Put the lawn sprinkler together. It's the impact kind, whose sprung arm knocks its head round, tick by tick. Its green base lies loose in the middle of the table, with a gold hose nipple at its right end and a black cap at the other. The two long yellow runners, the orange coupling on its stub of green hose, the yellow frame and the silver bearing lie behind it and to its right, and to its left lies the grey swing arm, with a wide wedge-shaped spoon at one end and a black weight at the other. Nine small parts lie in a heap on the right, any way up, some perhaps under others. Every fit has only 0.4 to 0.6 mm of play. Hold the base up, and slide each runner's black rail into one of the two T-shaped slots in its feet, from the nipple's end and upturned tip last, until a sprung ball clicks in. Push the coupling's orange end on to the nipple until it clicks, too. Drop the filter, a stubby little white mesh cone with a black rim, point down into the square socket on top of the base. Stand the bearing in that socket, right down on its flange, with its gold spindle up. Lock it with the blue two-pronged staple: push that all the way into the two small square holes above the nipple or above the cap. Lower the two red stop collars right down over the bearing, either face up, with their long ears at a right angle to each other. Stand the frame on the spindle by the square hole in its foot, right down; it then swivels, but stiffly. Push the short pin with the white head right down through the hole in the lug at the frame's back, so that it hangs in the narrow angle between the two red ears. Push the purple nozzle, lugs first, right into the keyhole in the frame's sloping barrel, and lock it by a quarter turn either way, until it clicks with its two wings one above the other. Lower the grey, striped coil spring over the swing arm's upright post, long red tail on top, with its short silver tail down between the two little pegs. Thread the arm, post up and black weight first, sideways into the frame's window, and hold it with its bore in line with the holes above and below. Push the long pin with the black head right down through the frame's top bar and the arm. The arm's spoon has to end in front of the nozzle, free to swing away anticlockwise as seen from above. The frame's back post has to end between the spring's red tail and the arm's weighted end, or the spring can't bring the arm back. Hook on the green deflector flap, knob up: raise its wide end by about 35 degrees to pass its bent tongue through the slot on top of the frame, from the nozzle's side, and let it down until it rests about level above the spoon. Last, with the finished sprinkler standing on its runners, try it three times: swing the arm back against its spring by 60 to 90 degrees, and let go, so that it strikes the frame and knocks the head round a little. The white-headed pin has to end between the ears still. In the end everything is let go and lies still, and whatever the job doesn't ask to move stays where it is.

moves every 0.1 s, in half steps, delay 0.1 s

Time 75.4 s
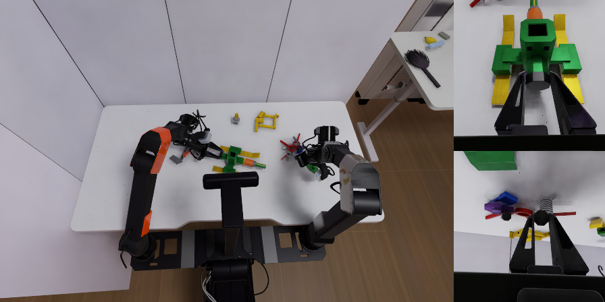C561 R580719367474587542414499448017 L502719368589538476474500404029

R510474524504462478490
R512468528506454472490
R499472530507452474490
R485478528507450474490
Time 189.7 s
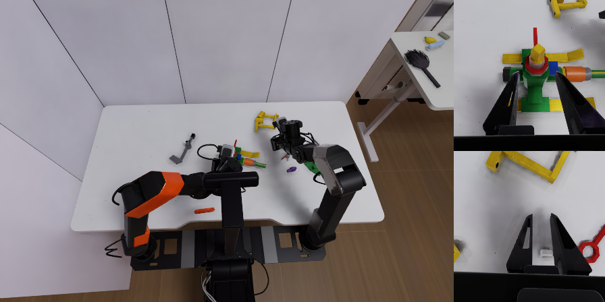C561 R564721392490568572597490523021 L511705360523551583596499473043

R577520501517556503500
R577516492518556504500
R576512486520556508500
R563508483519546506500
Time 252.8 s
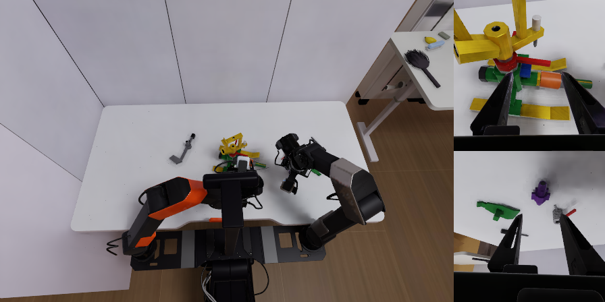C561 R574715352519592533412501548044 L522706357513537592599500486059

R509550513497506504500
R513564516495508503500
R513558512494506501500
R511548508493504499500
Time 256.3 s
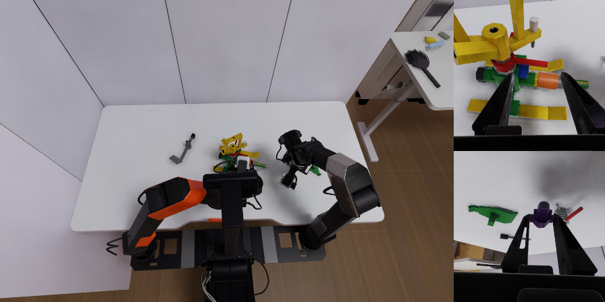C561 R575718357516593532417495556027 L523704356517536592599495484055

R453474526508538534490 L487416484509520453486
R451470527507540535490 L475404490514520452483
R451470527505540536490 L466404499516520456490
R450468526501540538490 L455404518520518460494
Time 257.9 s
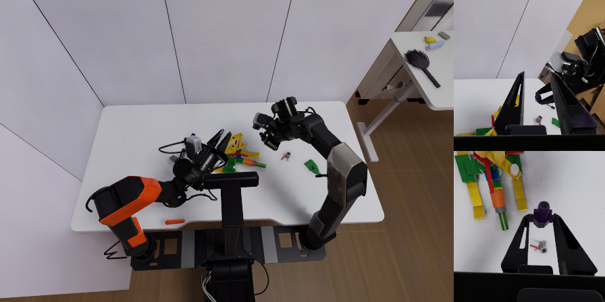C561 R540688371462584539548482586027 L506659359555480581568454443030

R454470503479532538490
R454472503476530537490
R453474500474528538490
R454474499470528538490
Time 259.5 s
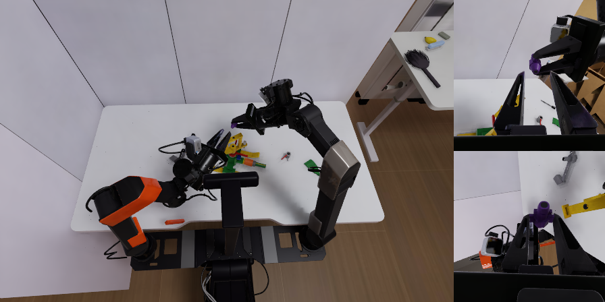C561 R511660366418552522552585491027 L506659359554480581568454443030

R492500497
R496506500
R496506502
R496506502
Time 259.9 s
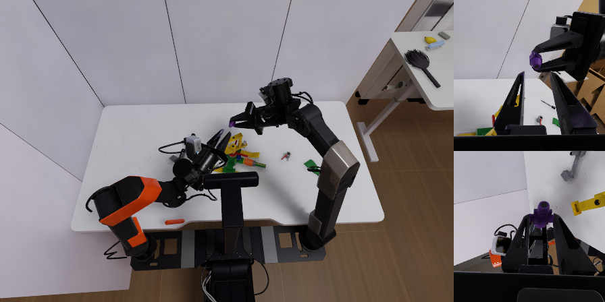C561 R510658366416550521549587488027 L506659359554480581568454443030

R496506500
R498504501
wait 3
L506500512497498499500
L512500523496496497500
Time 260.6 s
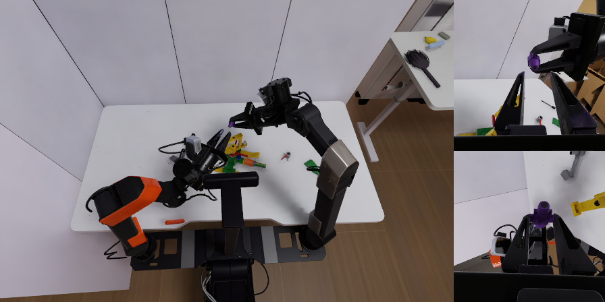C561 R509659366416550520549586488027 L506659359554480582568454443030

L515498524
L516502523495498498500
L515502520
L511498517
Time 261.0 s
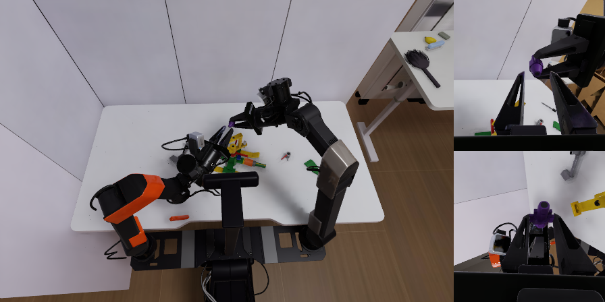C561 R509659366416550520549586488027 L508659363553481583569453445030

L513500516
L511500512
L511500512
L509500513
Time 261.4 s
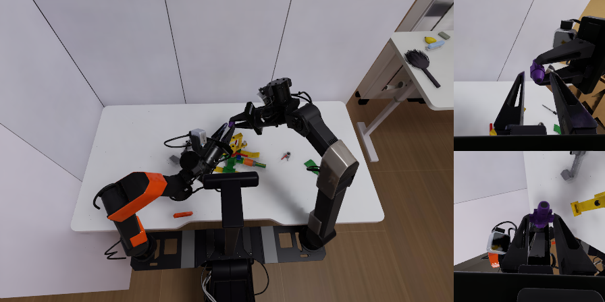C561 R509659366416550520549586488027 L509658365552481583569452446030

L507500510
L505502506
L504502503
L505502502
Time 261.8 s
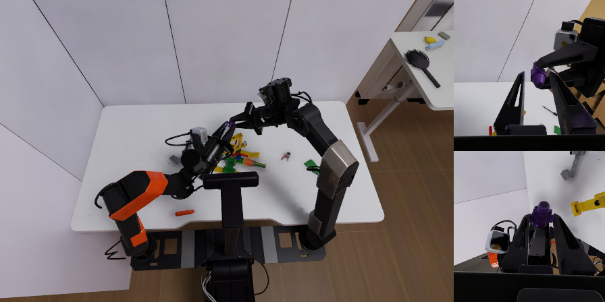C561 R509659366416550520549586488027 L510658367552481583569452446030

L505502502499500498469
L503502501499500498469
L503502501500500500483
L503502501500500500483
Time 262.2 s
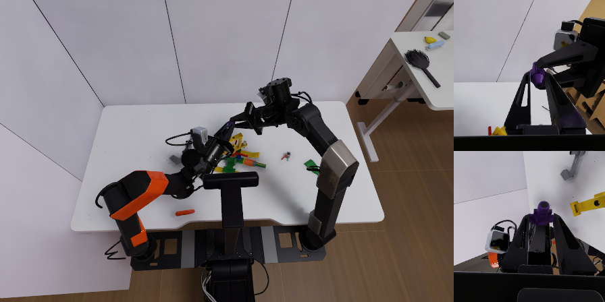C561 R509659366416550520549586488027 L510658367552481583569452446017

L503502501500500500483
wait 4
R499500498500500500514
R499500498500500500512
R499502498500500500510
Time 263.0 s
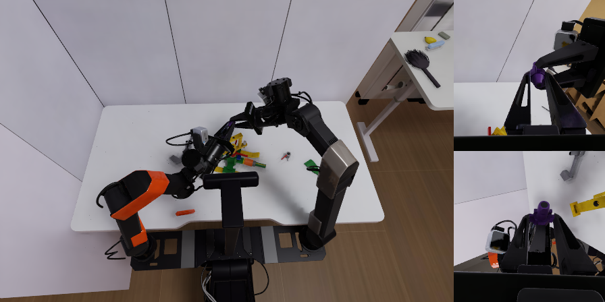C561 R509659366416550520549586488033 L511659367552481583569452446017

hold
L497496499
L497498499
hold
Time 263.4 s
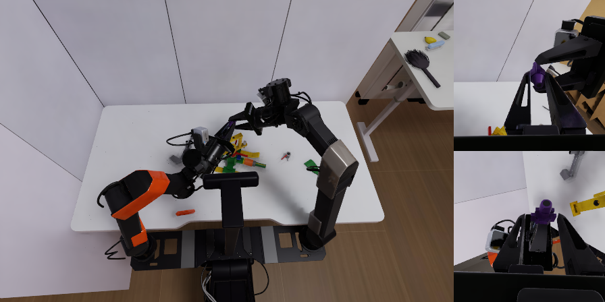C561 R509659366416551520549586487038 L511659367552481583569452446017

hold
R511494499
R521488496
R529482494
R530476498
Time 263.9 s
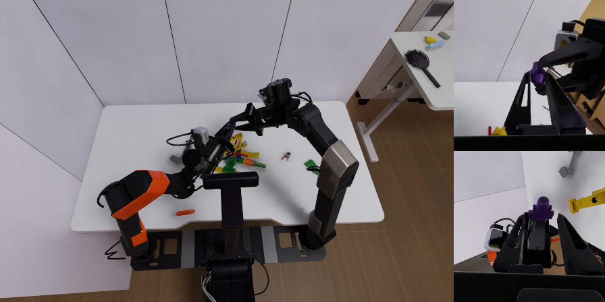C561 R510659365416551518550586487038 L511659367552481583569452446017

R526478498
R522480500
R518484500
R521484501
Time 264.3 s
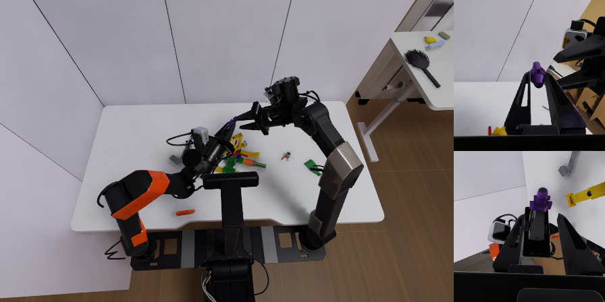C561 R514657364416551519549586487038 L511659367552481583569452446017

R523484497
R520486499
R512488501
R505492502
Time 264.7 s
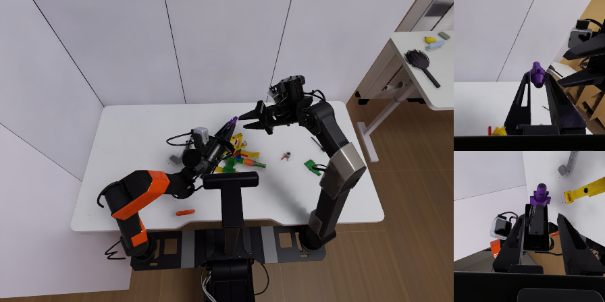C561 R517655363416551519549586487038 L511659367552481583569452446017

R504494503
R504496503
R504496503
R504498503
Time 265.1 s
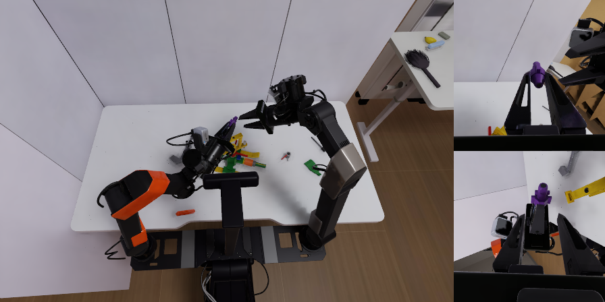C561 R517654364416551519549586487038 L511659367552481583569452446017

hold
hold
hold
hold
R528502502512498494511 L480496483493506499490
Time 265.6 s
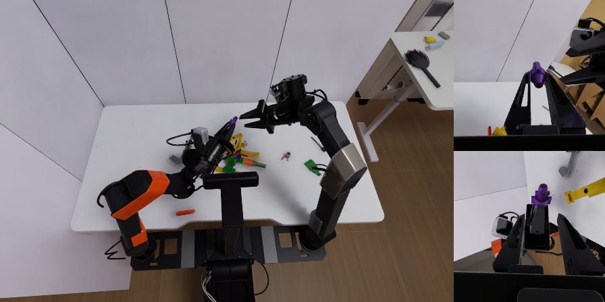C561 R518654364416550520549586488038 L511659367552481583569452446017

R555504503526494489511 L459494467484512499490
R569508498537492484518 L441504460473516496490
R567512495545490477512 L439518464466520495490
R528524485550486474507 L452544480455520496490
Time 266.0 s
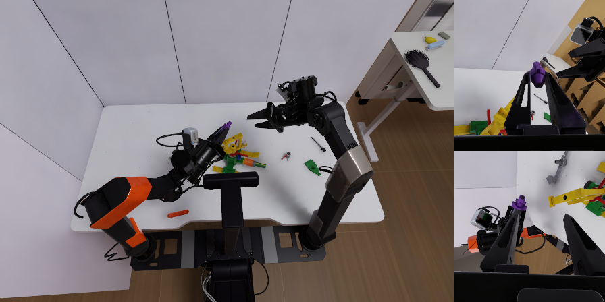C561 R527656364419553524557582510056 L504659361560491579562443446017

R492534480549484473500 L461554495450518494490
R474540466549480473500 L466560495447514493490
R468540460549478473500 L464560491445512494490
R475540456549480473500 L462552483444508492490
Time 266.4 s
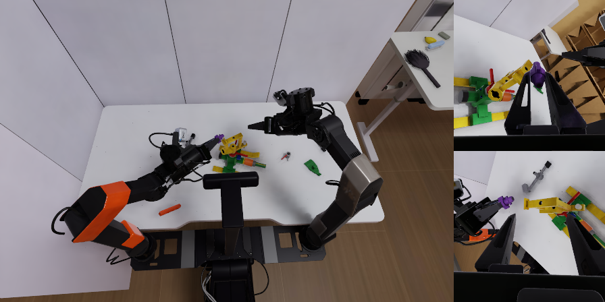C561 R527663363427558537569559542060 L498672358571515569552423463017

R478540453550480474500 L461544482445504490490
R483542450550480474500 L468544481445504490490
R488542446550480474500 L474546484445502490490
R480546456546480472500 L498556510448498491490
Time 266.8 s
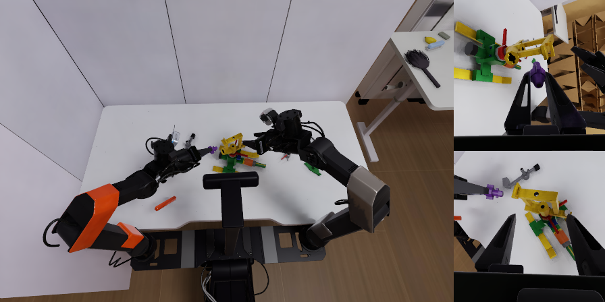C561 R524672358434556549571525566060 L492682353576535554545411494017

R472550467544482468500 L523568531451496492490
R467550474544482466500 L533560535467498497490
R463554472543482465500 L532542527485500501490
R466552468544484464500 L520514512
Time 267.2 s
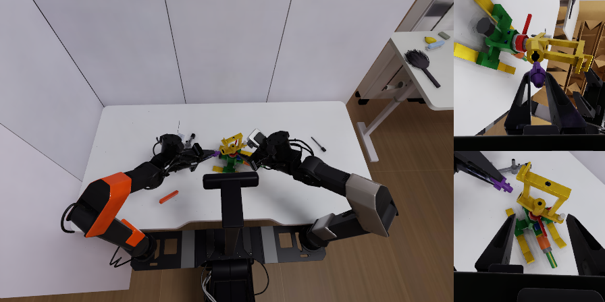C561 R520679354440551561564485575060 L495692357577545544541411520017

R468554465543484460500 L510502506
R474554457541484461500 L504500503
R479550455541484461500
R484556490536488461500
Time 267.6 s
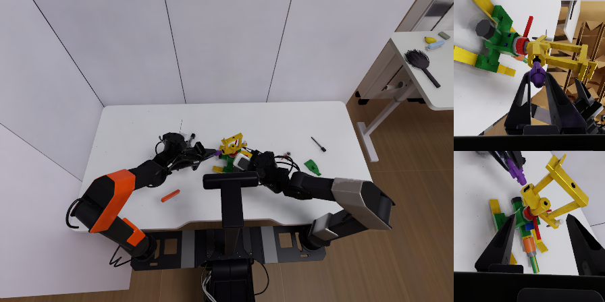C561 R516686349447544572548446569060 L496693358577546544540411521017

R483562529535490462500
R491564556527496468500
R502566564518500473500
R505546540508502485500
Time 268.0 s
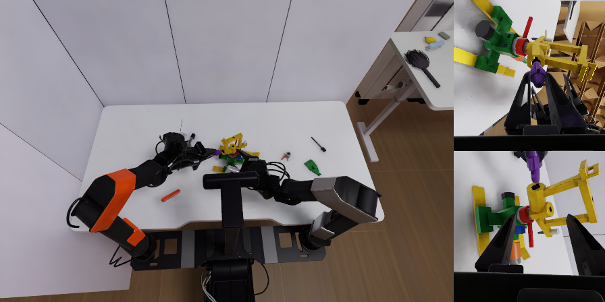C561 R513694354450537578529422555060 L496693358577545544540411521017

R505528518499502494500
R501514502
R502506499
hold
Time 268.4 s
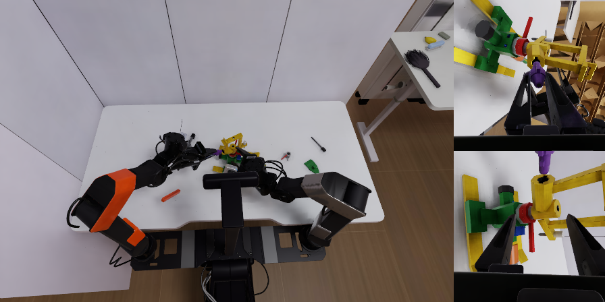C561 R513698358452538579526420554060 L496693358577545544540411521017

hold
L501502497501500497490
L502506495502502495490
L504508494
L502514495
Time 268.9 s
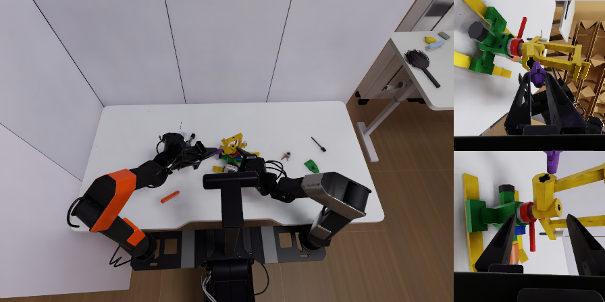C561 R513699358452538579526420554060 L497692358579542545538409519017

L504508500
L506506504
L506506504
L506508504
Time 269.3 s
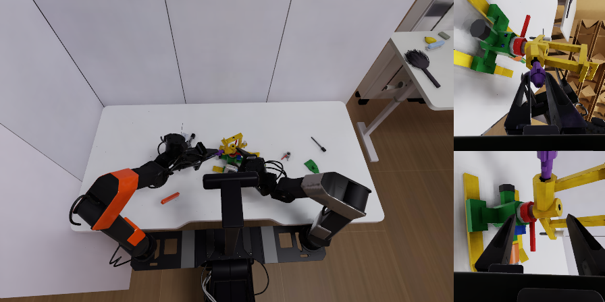C561 R513699358452538579525420554060 L498694358579543544538410520017

L508504503
L507504501
L503502501
hold
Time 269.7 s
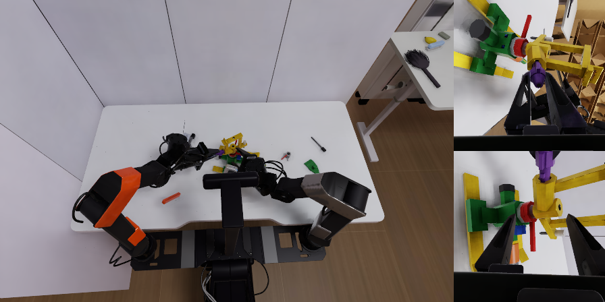C561 R513699358452538579525420554060 L499695359579543543538410520017

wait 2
L502502499500498500507
L504506500
L507508501500498500500
L511508503
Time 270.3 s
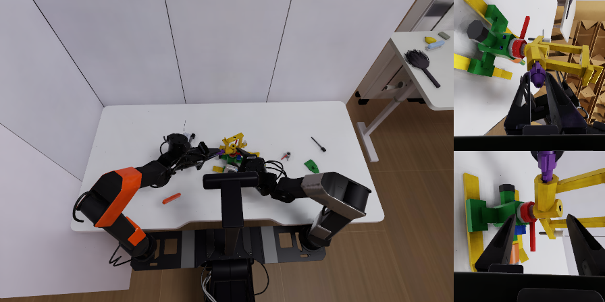C561 R513699358452538579525420554060 L500694359579542545537409520017

L512506505
L512506505
L512506505
L508504503
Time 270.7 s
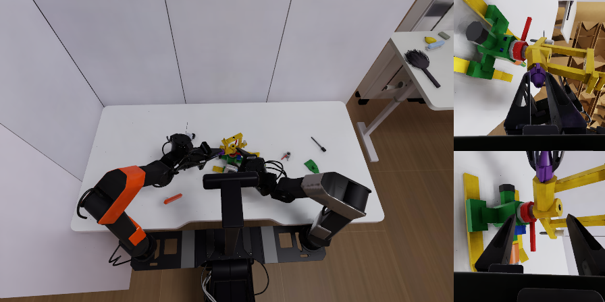C561 R513699358452538579525420554060 L501696360579543545538410520017

L504504500
L502504499
L502504499
L502504499
L502504499
L501504497
L501504497
L501504497
L500504500
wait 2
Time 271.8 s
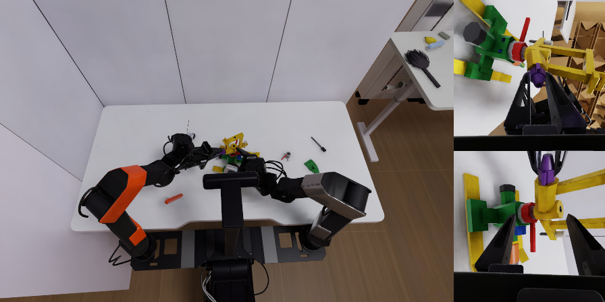C561 R513699358452538579525420554060 L502696361579542545537409520017

hold
hold
L498502501512504505490
L496504500522512513490
L498502501537520519490
